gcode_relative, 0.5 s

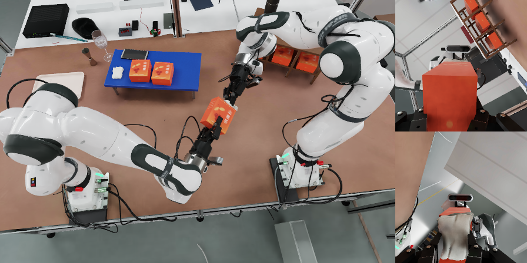R 184 -177 327, -88 45 -17, -39 -45 80, 37. L 111 -113 327, 84 -53 7, 35 44 -83, 50. Camera -320 -10 1136, 43 -3 -90, -10 -99 -2

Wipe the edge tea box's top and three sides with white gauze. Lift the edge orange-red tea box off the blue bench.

T1 G91 G1 X19.0 Y32.5 Z27.2 A-0.3 B0.1 C0.4 S0.0
T2 G91 G1 X0.0 Y-0.3 Z-0.4 A0.0 B0.0 C0.0 S10.5
